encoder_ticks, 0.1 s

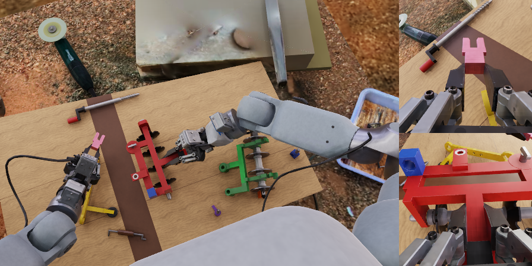R joints -35 49 -34 80 25 7 -46, 373 9 204, 0 87 -50, 100 0 0, 18. L joints 21 -29 67 -99 -43 -1 -24, 479 184 206, 75 -37 -56, -61 -71 -35, 20. Camera 101 9 1213, 30 -11 -95, -35 -94 0
1650,2607,1660,2954,2332,2126,1522,18,2285,1718,2815,926,1557,2032,1770,20

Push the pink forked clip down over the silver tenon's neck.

1650,2607,1660,2954,2332,2126,1522,0,2207,1703,2837,956,1691,2047,1897,0
